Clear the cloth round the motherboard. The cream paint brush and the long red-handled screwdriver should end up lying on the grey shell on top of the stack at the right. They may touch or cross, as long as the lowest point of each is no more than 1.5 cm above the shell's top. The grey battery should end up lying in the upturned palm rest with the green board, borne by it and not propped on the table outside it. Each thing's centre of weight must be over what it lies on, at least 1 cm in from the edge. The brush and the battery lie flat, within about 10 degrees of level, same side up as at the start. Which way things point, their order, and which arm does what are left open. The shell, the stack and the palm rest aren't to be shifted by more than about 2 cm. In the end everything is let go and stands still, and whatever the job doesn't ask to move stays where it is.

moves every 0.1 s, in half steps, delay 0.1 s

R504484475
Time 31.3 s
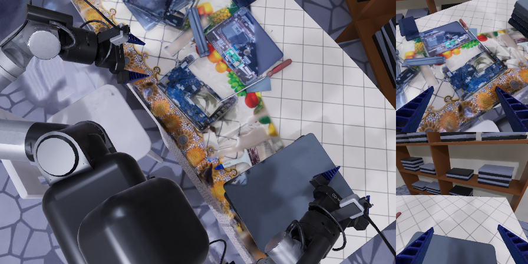C578 R609694259571526566568501427104e523716183 L465698349579560513515502401104e368654290

R506466449
R513444420e541476436
R513436410e544468428
R512444414
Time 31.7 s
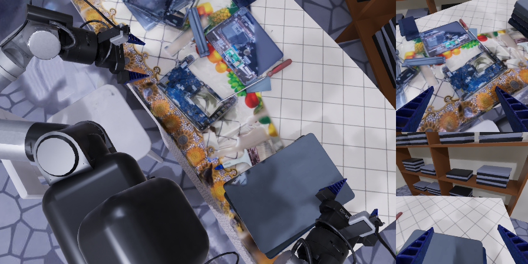C578 R610685246570526566569501427104e529713174 L465698349579560513515502401104e368654290

R512454428
R507474460
R504490485
hold
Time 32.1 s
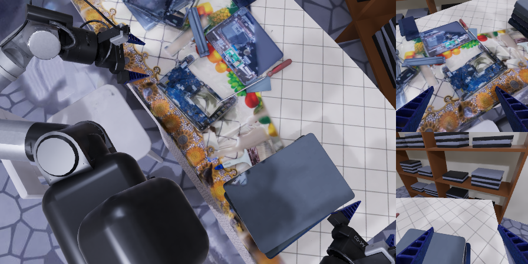C578 R612679237571526566568501427104e533709168 L465698349579560513515502401104e369655290

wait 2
L502504501e500504503
L509516502494498501500e503516512
L519534502487498500500e507532528
L529550502484498501500e513544540
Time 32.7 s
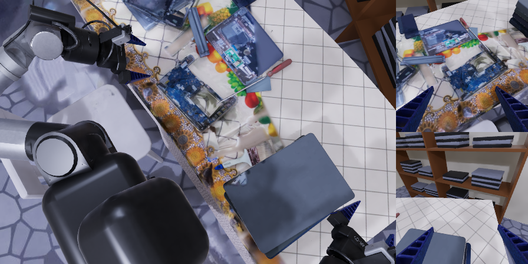C578 R612679237571526566568501427104e533709168 L466701350578561511516498401104e370658293

L540562503482496504500e520554550
L552568501481498506500e530560560
L562572501481498508500e539560567
L569574505484496511500e550558573
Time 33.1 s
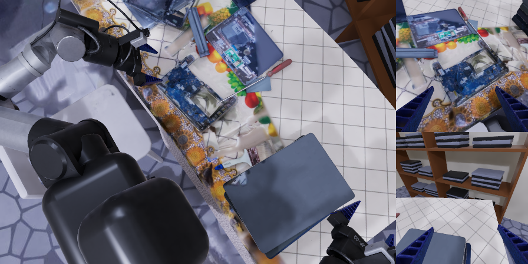C578 R612679237571526566568501427104e533709168 L475716351575566506520485403104e376669305

L575570507489496514500e559552575
L577564511492494517500e568544576
L577552521500492517500e573532573
L574540528508490516500e575522567
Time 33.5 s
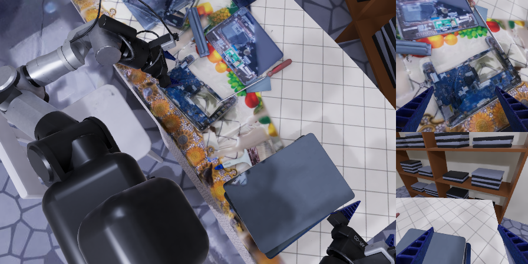C578 R612679237571526566568501427104e533709168 L490730355566575507529484406104e388678319

L571526536512490514500e574510561
L564512541515488514500e571502556
L557498548518486509500e565494547
L551490546518488506500e555490537
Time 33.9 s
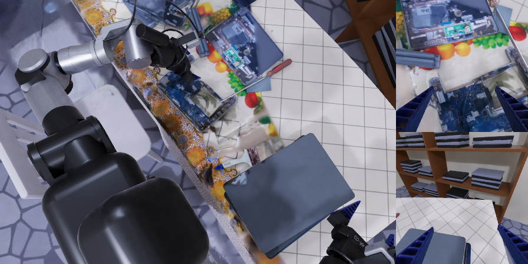C578 R612679237571526566568501427104e533709168 L503733364557579522539497408104e402679330

L539488542516488505500e545490529
L527484533513490502500e533490520
L515490516507496500500e517492510
L505496506e505496504
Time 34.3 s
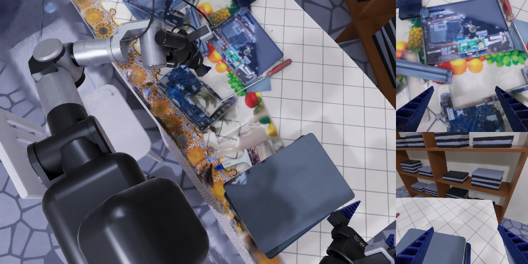C578 R612679237571526566568501427104e533709168 L509730371554578533545506411104e409678335

hold
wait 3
L500502510500496500500e504504501
L499506532500484500500e514512501
L493514555497466498500e526524502
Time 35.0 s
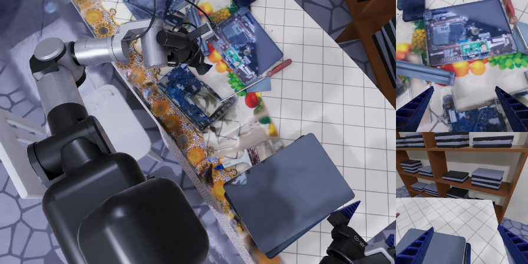C578 R612679237571526566568501427104e533709168 L509730374552577536550507414104e412679336

L492522574495454496500e537534501
L487532583495444496500e553540500
L484536584494436498500e566540499
L484540574494430498500e578538499
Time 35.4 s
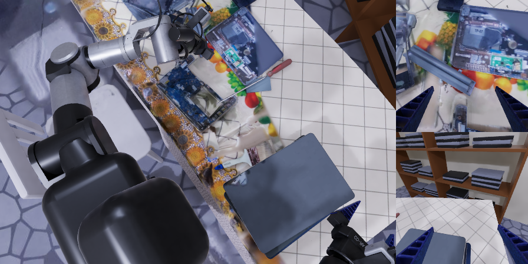C578 R612679237571526566568501427104e533709168 L505736391535578552581503441104e422685335

L489538562498428496500e586534495
L492534544500432497500e590528490
L495526529503438500500e591520489
L500512517507442500500e590512488
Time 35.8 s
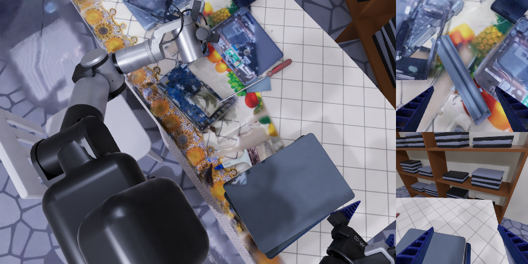C578 R612679237571526566568501427104e533709168 L503742401510577563599501483104e437691334

L501504506510450500500e581506486
L506496499510462500500e566502485
L504494495507472500500e550498487
L504494495506484499500e530498493
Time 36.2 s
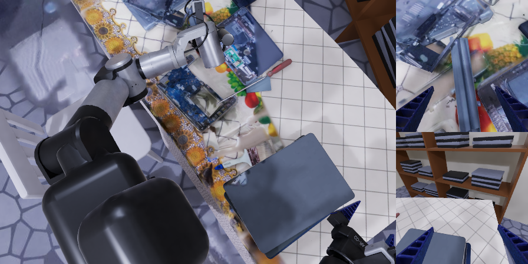C578 R612679237571526566568501427104e533709168 L503742403487571569598500519104e452692332

L502498497502494501500e512500497
hold
hold
hold
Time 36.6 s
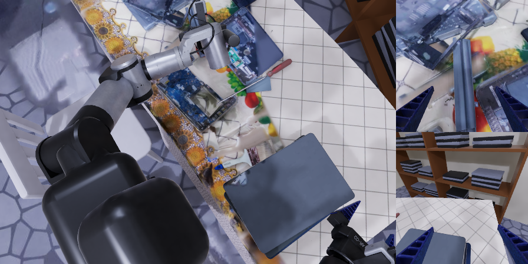C578 R612679237571526566568501427104e533709168 L503741403485571569598500522104e455692331

hold
L497510508503500500460
L495516516503498500460
L491524518501496498470
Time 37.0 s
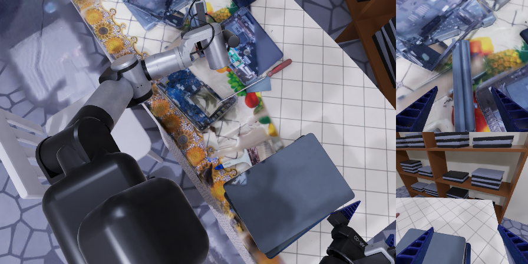C578 R612679237571526566568501427104e533709168 L503743404484570570597499522071e455692331

L494520518501498498489
L495516516503498500500
L495514516
L499512512
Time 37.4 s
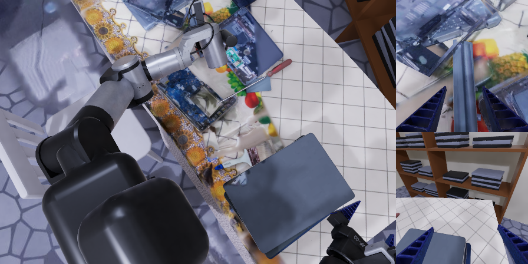C578 R612679237571526566568501427104e533709168 L502746408484569571597499524061e456693330

L497510510501498498500
L497510510
L497510510
L498508509503498500500
